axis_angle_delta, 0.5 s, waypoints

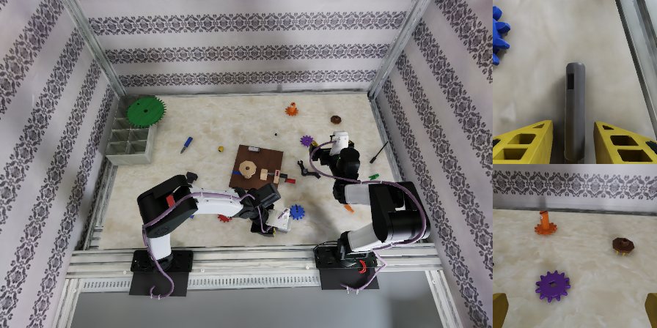R 385 -285 125, 96 6 -27, 6 -100 1, 93. L 105 -72 15, -14 -50 -85, -96 27 0, 27. Camera -177 22 957, 50 0 -87, -2 -100 -1

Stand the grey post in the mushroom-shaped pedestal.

right position: 0.0 0.0 0.0
left position: 0.0 0.0 0.0; rotation: 0.91 0.40 -0.04 0.1; gripper: 1.0
